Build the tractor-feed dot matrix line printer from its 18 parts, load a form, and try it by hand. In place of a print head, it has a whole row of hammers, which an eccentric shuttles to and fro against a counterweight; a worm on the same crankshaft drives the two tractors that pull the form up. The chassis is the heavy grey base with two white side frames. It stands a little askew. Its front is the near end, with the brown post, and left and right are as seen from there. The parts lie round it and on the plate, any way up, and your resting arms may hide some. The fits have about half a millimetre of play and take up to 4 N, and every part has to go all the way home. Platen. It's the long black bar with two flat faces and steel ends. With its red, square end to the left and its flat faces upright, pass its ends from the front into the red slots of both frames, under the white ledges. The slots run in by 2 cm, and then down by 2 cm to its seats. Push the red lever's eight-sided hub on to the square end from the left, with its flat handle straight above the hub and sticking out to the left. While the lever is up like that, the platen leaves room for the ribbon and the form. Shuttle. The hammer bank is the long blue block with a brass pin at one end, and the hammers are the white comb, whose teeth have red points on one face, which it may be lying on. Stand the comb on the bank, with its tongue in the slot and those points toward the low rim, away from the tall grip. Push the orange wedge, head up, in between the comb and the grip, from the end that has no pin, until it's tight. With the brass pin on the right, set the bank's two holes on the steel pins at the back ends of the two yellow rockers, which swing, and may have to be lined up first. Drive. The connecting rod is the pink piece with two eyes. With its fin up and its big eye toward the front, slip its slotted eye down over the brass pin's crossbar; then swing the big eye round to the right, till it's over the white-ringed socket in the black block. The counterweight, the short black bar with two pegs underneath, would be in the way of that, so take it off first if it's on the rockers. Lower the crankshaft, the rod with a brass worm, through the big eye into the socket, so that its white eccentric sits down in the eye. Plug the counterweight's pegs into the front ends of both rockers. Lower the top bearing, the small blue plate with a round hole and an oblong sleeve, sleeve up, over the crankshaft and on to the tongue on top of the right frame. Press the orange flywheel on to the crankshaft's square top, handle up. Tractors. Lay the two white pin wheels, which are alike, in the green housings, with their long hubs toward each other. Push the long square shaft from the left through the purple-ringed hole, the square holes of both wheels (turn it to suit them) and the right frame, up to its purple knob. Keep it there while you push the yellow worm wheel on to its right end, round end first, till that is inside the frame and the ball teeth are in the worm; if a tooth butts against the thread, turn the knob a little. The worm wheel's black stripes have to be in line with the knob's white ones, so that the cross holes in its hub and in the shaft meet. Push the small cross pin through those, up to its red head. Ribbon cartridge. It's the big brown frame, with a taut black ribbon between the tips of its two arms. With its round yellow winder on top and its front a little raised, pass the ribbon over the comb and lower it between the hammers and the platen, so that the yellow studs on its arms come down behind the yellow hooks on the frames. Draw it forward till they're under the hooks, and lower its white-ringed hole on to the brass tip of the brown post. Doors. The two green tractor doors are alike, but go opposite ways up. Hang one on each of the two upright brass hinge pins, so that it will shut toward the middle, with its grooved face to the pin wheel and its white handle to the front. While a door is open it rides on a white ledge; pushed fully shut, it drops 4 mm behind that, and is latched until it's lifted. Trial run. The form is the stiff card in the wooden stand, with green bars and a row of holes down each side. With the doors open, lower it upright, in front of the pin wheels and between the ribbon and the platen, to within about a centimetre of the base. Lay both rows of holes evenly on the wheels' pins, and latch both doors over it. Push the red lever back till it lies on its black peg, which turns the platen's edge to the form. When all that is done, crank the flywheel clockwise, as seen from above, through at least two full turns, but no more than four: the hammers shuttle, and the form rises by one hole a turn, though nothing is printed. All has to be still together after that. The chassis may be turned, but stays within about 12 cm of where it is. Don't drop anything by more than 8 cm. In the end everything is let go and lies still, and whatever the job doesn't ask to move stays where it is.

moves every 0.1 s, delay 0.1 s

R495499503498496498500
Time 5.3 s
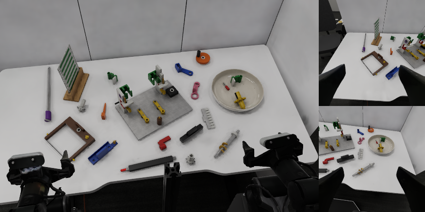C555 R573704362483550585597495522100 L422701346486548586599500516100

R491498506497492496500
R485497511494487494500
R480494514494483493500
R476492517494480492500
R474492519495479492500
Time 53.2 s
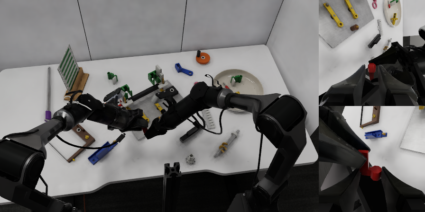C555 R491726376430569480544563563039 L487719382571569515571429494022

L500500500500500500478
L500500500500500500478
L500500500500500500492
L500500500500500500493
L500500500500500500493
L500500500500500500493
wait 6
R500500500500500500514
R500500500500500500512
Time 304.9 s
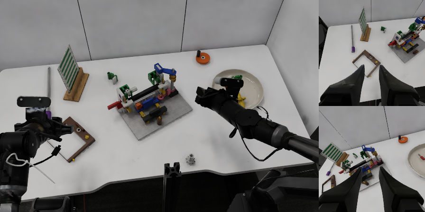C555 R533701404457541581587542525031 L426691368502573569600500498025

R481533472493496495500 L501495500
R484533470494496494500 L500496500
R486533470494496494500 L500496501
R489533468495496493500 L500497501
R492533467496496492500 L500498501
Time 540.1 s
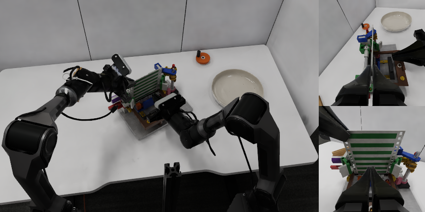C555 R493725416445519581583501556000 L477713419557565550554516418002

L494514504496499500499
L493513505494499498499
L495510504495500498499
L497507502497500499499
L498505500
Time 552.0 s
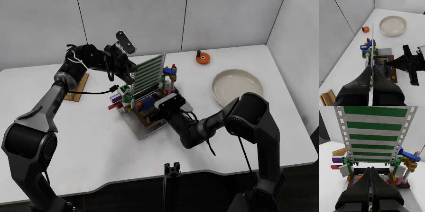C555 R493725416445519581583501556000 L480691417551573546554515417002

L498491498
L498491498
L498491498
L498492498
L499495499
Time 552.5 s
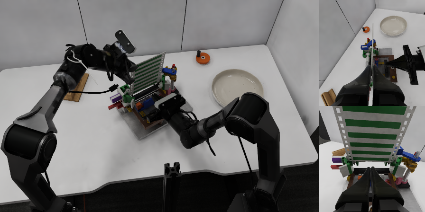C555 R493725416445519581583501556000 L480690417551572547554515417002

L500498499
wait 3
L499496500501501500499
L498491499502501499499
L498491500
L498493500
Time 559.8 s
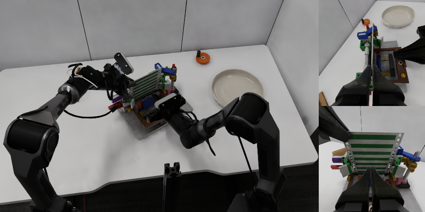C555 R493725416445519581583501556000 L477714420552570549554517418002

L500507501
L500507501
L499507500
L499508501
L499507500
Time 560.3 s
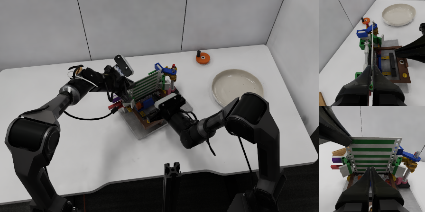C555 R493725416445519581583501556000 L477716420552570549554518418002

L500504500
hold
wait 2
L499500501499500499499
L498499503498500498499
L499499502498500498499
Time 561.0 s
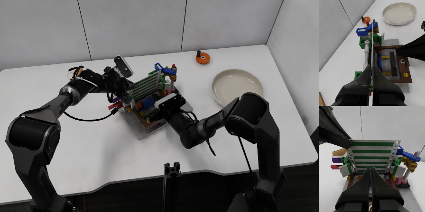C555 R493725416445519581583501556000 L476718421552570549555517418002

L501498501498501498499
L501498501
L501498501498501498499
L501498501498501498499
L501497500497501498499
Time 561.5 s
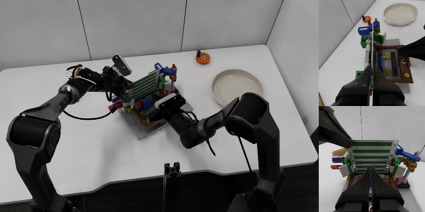C555 R493725416445519581583501556000 L475718422553570548556515418002

L502497500
L502497499
L502498499
L502498499
L501498499
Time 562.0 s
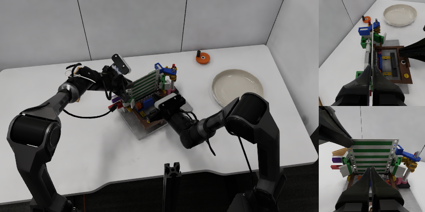C555 R493725416445519581583501556000 L475718422554570547556513418002

hold
hold
hold
hold
hold
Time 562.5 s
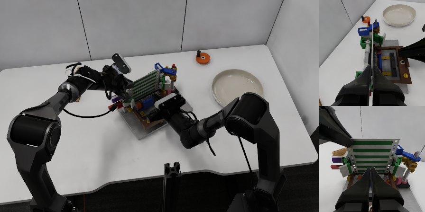C555 R493725416445519581583501556000 L476717422554570547555512418002

L499500502
L498500503498500499499
L498500503
L498501502498500498499
L498501502498500499499
L499501501498501499499
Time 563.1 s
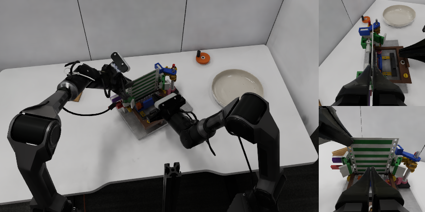C555 R493725416445519581583501556000 L475717423555570545555510417002

L499500502
L499501502498500499499
L499501502
L499501502498500499499
L499501501
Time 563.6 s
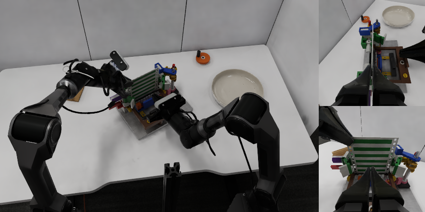C555 R493725416445519581583501556000 L474717423556571543555507417002

hold
hold
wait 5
L499500501499500499499
L498499502
L498499502498500498499
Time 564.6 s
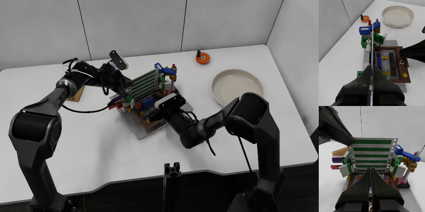C555 R493725416445519581583501556000 L474717424557571542555506417002

L499499502
L499500502498500498499
L499500502
L499500502498499498499
L499500502498499498499
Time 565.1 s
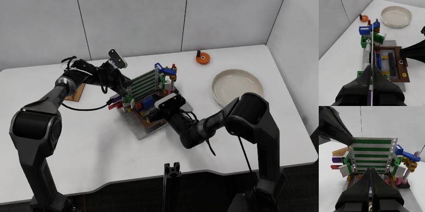C555 R493725416445519581583501556000 L474717424558571540554503416002

hold
hold
hold
hold
L499500501
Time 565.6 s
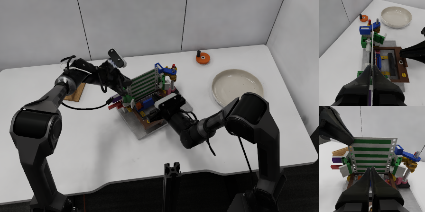C555 R493725416445519581583501556000 L474718424559571539554501416002

L499500502
hold
hold
hold
hold
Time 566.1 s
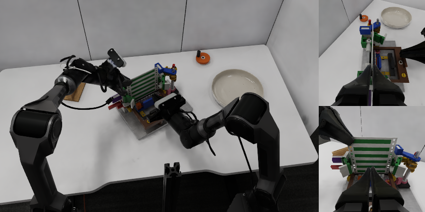C555 R493725416445519581583501556000 L474718424559571538554500416002

R496496500500499496500
R492492500500499491500
R490487508500497485500
R490482517501495481500
R491479520501492478500
R493477521502490477500
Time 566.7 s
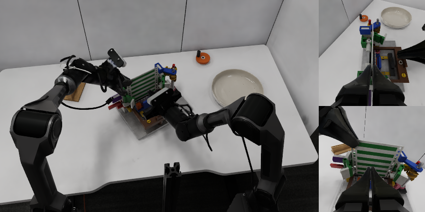C555 R489722418445527579579487560000 L474718424559571538554500416002

R495476518502488478500
R497475516502486479500
R500477514501485480500
R502479513500484481500
R506485513498483481500
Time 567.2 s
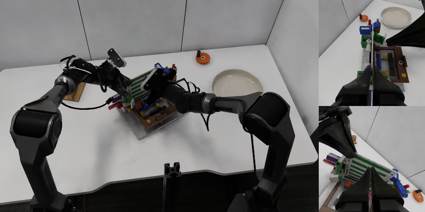C555 R487714426442542570560464572000 L474718424559571538554500416002

R510491513496482482500
R516500514492482484500
R519507513489481486500
R522519512483483491500
R526528511480485493500
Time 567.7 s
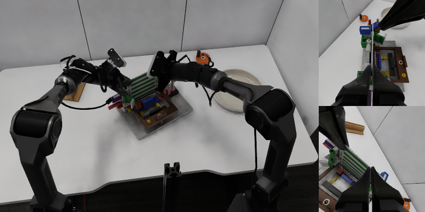C555 R492712433438560551532460586000 L474718424559571538554500416002

R528532509478486497500
R528529506478488499500
R520519502484491501500
R518514500486492503500
R516511500487492504500
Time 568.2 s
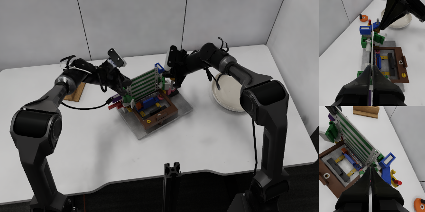C555 R502723437436573525518482597000 L474718424559571538554500416002

R515510499488492505500
R513507498490494504500
R507507497493496503500
R502507497495497503500
R500507497497497503500
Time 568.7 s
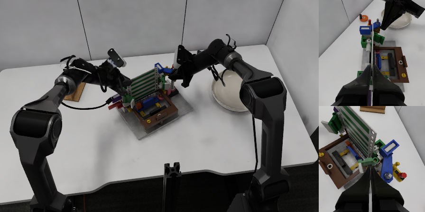C555 R508728438432573511511496599000 L474718424559571538554500416002

R500507498497498503500
R500506498497498502500
R501507497496498502500
R501506497497498502500
R501503498498498502500
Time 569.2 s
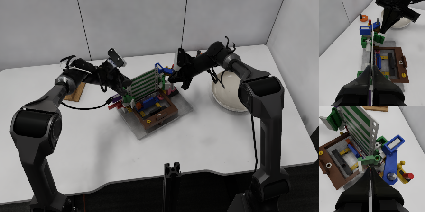C555 R508732438431572508510498600000 L474718424559571538554500416002

R500499498
R501498498
R501498498
R500497498
R500497498
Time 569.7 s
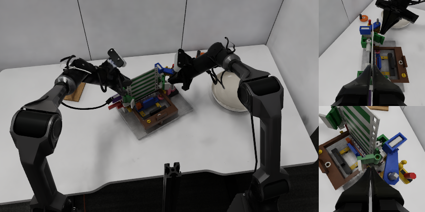C555 R508733438431572507509499600000 L474718424559571538554500416002

R500498498
R500498499
hold
hold
hold
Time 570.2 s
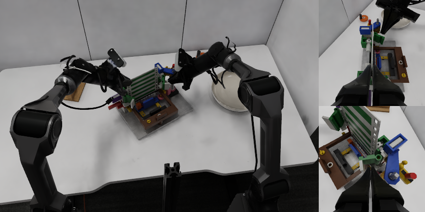C555 R508733437430571505508500600000 L474718424559571538554500416002

hold
R495501499
R489502499
R487503498499501500500
R487504498
R489502499500504500500
R492501500500505500500
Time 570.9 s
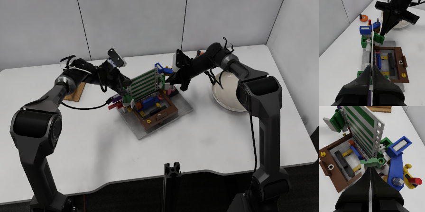C555 R505733436430571504507502600000 L474718424559571538554500416002

R495501501500507500500
R496500499500507500500
R496499498500506500500
R496498498501506500500
R496498498501506500500
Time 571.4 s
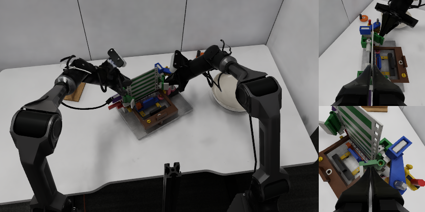C555 R504734436430571508514502599000 L474718424559571538554500416002

R496498498501506500500
R496498499500506500500
R496498499500507500500
R496498498500507500500
R496498498501506500500
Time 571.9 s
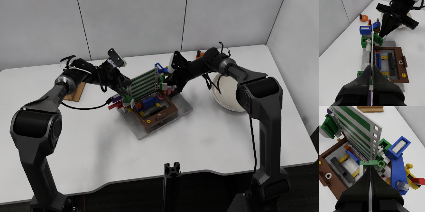C555 R503734436431571513521502598000 L474718424559571538554500416002

R496498498501506500500
R497498499501506500500
R497499499500507500500
R497498499500507500500
R497498498500506500500
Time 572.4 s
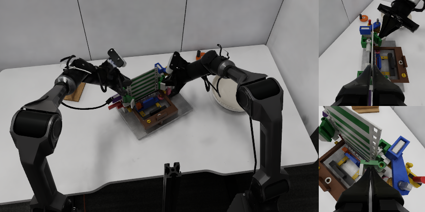C555 R502734436431571518527502596000 L474718424559571538554500416002

R497498498501506500500
R497498498501506499500
R497498499501506499500
R497498499500506500500
R498499499501506499500
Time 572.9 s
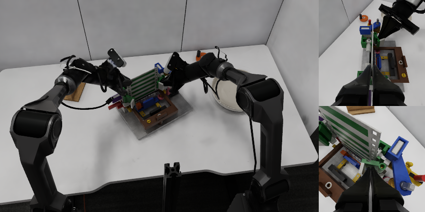C555 R501734436433571522534502594000 L474718424559571538554500416002

R498499499501506499500
R497499499501507500500
R498498499501506500500
R498498499501506499500
R498498499501506499500
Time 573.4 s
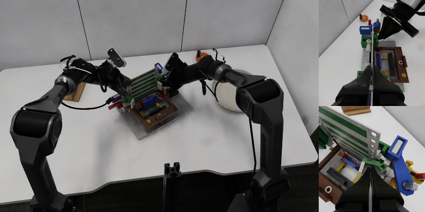C555 R501734436435571527541502591000 L474718424559571538555500416002

R498498499501506499500
R498499499501506499500
R498499499501506499500
R498499500501506499500
R499499500502505499500
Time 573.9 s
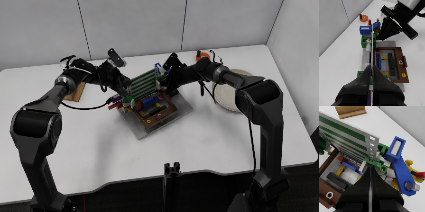C555 R499734437437571532548503588000 L474718424559571538555500416002

R499498500502505499500
R499498501502506499500
R498497501502506499500
R498497502502506499500
R498498502502506499500
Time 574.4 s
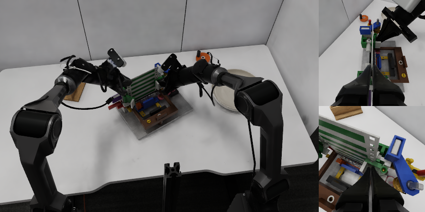C555 R499735437439571535553504585000 L474718425559571538555500416002

R498499503503505499500
R502499501503504499500
R506498500504504499500
R506498500503503499500
R503497500503502499500
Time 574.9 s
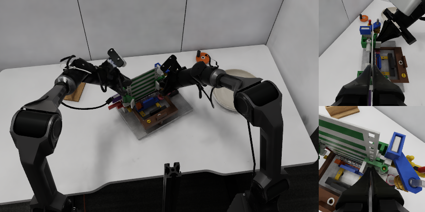C555 R499736437441572537557504582000 L474718425559571538555500416002

R505495495
R507494492
R507493491
R506494492
R506494493
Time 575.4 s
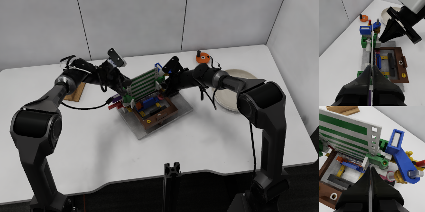C555 R501734434442571538558503582000 L474718425559571538555500416002

R506495493
R506495493
R506495493
R505496495
R504497498
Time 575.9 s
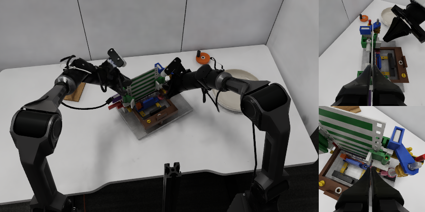C555 R503733431441571539558503582000 L474718425559571538555500416002

R503497499
R503498500
R502498500
R502498500
R502498500
hold
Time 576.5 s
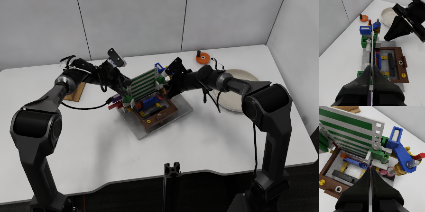C555 R503732431442571540558502581000 L474718425559571538555500416002

hold
hold
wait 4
R498491499
R496481498499499501500
R486480497494499504500
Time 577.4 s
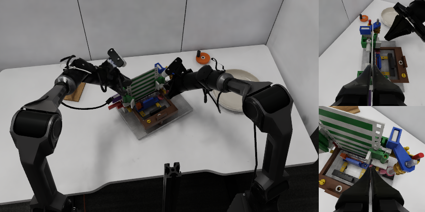C555 R504731431443571541559501581000 L474718425559571538555500416002

R476481496489499507500
R467492491483499509500
R464503489479499510500
R474508491484499506500
R478511492486499505500
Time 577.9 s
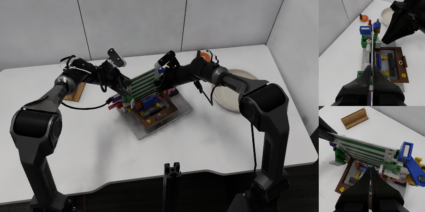C555 R495726429437571531558516580000 L474718425559571538555500416002

R479511493487499505500
R479511493487499506500
R484508494490499505500
R489509496493499503500
R493509498496499502500
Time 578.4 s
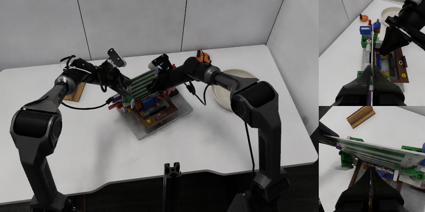C555 R488731427433572520556532576000 L474718425559571538555500416002

R494510499497499502500
R495510499
R496510499
R497511498
R497513498
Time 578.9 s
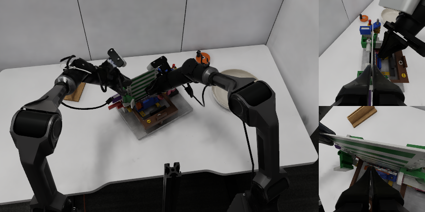C555 R486733426432571517555535576000 L474718425559571538555500416002

R498511498
R498508499
R499506500
R499505500
R499505500
